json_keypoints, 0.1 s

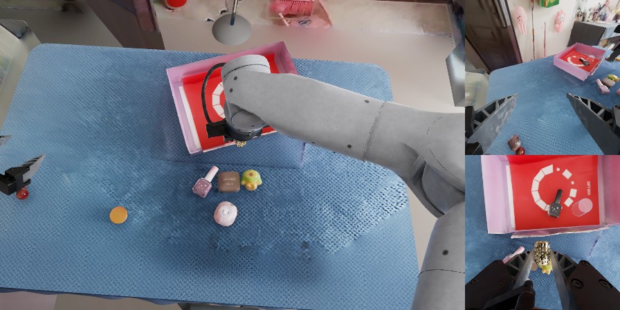R 457 -22 114, 17 4 -98, 27 -96 0, 24. L 363 392 194, 76 -33 -56, -40 -92 0, 83. Camera 103 -28 841, 39 3 -92, 6 -100 0
{"right": {"points": [436.2, -26.8, 232.6, 450.7, -0.5, 114.4, 462.5, -42.6, 114.6]}, "left": {"points": [272.4, 432.1, 261.4, 342.7, 345.5, 193.8, 384.1, 439.3, 194.3]}}

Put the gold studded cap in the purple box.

{"right": {"points": [477.3, 13.0, 220.5, 494.9, 27.6, 102.2, 500.2, 8.3, 102.3]}}
